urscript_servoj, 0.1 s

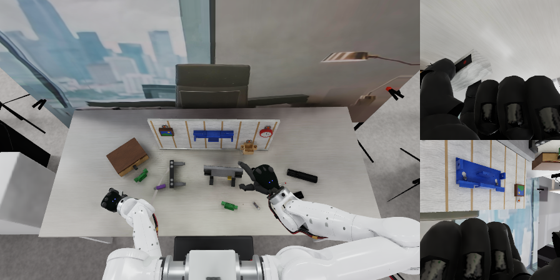R joints 21 -12 -73 -130 -20 20 -52, 353 -134 276, 25 76 -60, -89 -6 -44, 67, tips -43 -105 199, -30 -192 202, -19 -118 105, -9 -115 98, 5 -116 88. L joints 111 -99 -108 -112 103 37 -28, 330 436 69, 45 3 -89, 6 100 6, 26, tips -19 136 200, -13 167 192, -13 122 113, 1 121 103, 13 122 90. Camera 22 -5 1233, 45 1 -89, -2 -100 -2
servoj([0.3581, -0.2159, -1.2828, -2.2766, -0.3492, 0.3559, -0.9139]) # right
rq_move(78) # right
set_thumb([-0.043, -0.105, 0.199]) # right
set_index([-0.030, -0.192, 0.202]) # right
set_middle([-0.019, -0.118, 0.105]) # right
set_ring([-0.009, -0.115, 0.098]) # right
set_little([0.005, -0.116, 0.088]) # right
servoj([1.9401, -1.7226, -1.8786, -1.9469, 1.7923, 0.6460, -0.4909]) # left
rq_move(182) # left
set_thumb([-0.019, 0.136, 0.200]) # left
set_index([-0.013, 0.167, 0.192]) # left
set_middle([-0.013, 0.122, 0.113]) # left
set_ring([0.001, 0.121, 0.103]) # left
set_little([0.013, 0.122, 0.090]) # left

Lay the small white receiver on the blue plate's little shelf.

servoj([0.1634, -0.3550, -1.1558, -2.2824, -0.3524, 0.5276, -0.9898]) # right
rq_move(73) # right
set_index([-0.030, -0.191, 0.202]) # right
servoj([2.0654, -1.7468, -1.8712, -2.0144, 1.6999, 0.6071, -0.3366]) # left
rq_move(255) # left
set_thumb([-0.019, 0.137, 0.200]) # left
